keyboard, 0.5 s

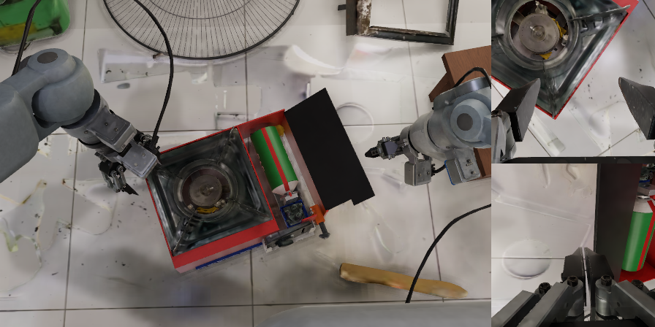R 251 1011 332, -39 91 10, -88 -34 -34, 4. L -183 940 263, 26 95 -17, -56 0 -83, 70. Camera 1183, 0 96 30, 100 0 0

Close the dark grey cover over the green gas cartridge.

R> d3 f3 w5 x1 L> x2
